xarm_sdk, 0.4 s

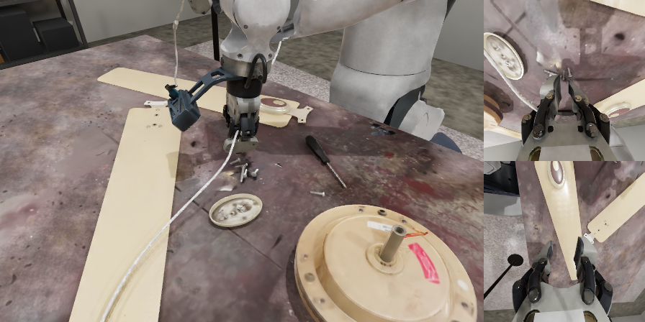R 349 -253 201, 7 41 -91, 97 16 15, 41. L 518 24 47, 11 -4 -99, -42 -91 -1, 12. Camera 806 355 384, -51 -57 -65, -74 67 0
right.set_servo_cartesian([348.7, -253.0, 200.8, 170.6, -23.0, 103.3])
right.set_gripper_position(278)
left.set_servo_cartesian([518.4, 23.6, 46.6, -179.5, -6.9, -24.7])
left.set_gripper_position(81)

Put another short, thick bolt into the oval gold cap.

right.set_gripper_position(281)
left.set_servo_cartesian([513.5, 18.3, 36.7, -179.9, -5.5, -21.5])
left.set_gripper_position(79)
